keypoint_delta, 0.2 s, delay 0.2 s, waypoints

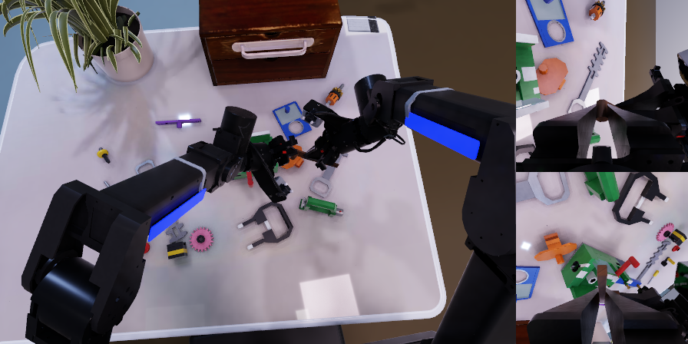R 104 597 230, -62 78 -3, -52 -44 -73, 6. L 63 599 237, 75 59 29, 61 -79 2, 14. Camera 759, -2 95 30, 100 2 0

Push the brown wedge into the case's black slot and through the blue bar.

R505495501507505509491491486 L498500493486516504504493500
